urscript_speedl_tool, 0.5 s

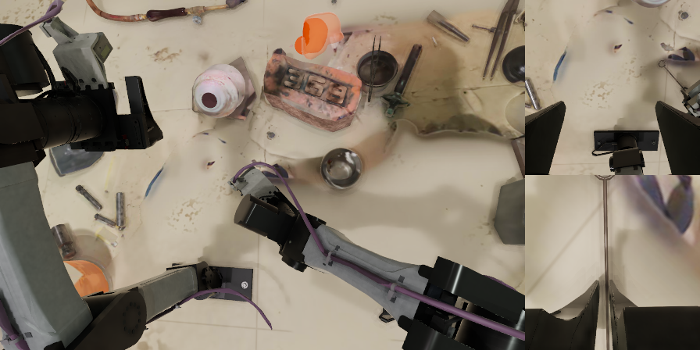R -115 714 73, -38 81 45, 76 -1 65, 9. L -314 425 181, 3 87 49, 100 0 -6, 87. Camera 732, -20 96 22, 98 21 0

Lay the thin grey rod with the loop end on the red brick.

speedl(in_tool([0.099, 0.025, -0.097, 0.12, 0.27, -0.02]), a=5) # right
rq_move(255) # right
speedl(in_tool([0.000, 0.000, 0.000, 0.00, 0.00, 0.00]), a=5) # left
rq_move(0) # left
